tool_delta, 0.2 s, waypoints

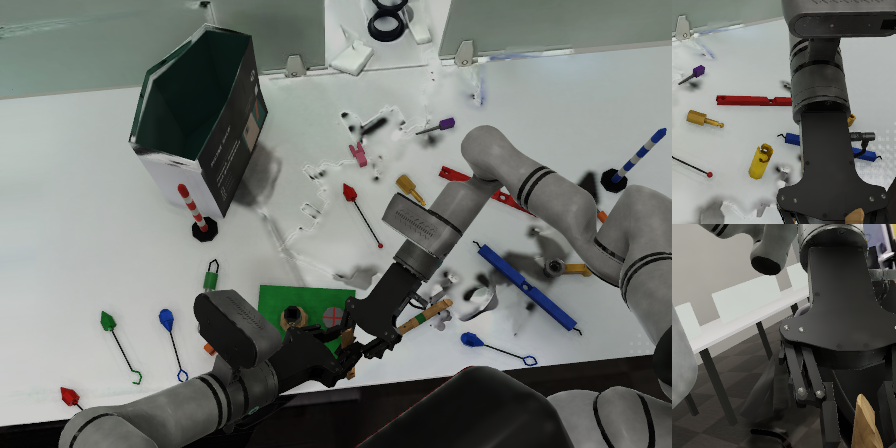R 18 831 136, -59 27 -76, -70 29 65, 15. L 5 786 141, 66 64 41, 69 -29 -66, 30. Camera 1017, 0 93 36, 100 0 0

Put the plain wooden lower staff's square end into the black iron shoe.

R500500500500500500485 L496498477501499499501
